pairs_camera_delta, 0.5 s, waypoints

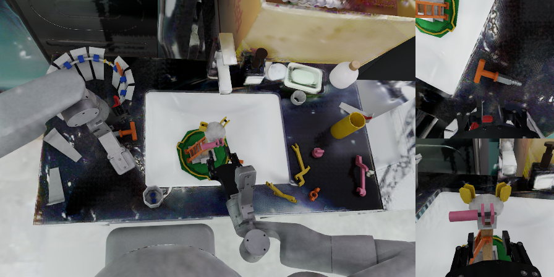R 34 45 859, -29 -82 50, 95 -21 21, 43. L -239 -41 808, 1 12 99, -85 52 -6, 24. Camera 881, 15 -30 -94

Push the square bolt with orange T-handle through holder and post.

R: position x=+0 y=+0 z=+0 rotation rx=+0.1 ry=+0.0 rz=-0.1 grip=-1 | L: position x=+30 y=+0 z=+36 rotation rx=+5.4 ry=-6.1 rz=+21.1 grip=-1
